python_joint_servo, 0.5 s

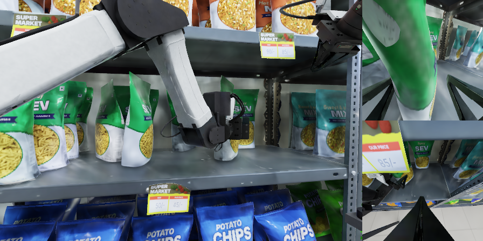R joints -16 31 51 -54 -11 -8, 204 -323 275, 84 -4 -55, -4 -100 0, 0. L joints -57 143 83 61 -26 1, 407 -187 118, 86 -51 2, -51 -86 0, 97. Camera -150 64 156, 99 -16 -3, -16 -99 0
right.servo_j([-0.271, 0.542, 0.886, -0.936, -0.189, -0.132])
right.gripper.move(0.000)
left.servo_j([-0.994, 2.492, 1.444, 1.069, -0.457, 0.012])
left.gripper.move(0.097)

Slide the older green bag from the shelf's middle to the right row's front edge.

left.servo_j([-0.990, 2.497, 1.444, 1.060, -0.455, 0.014])
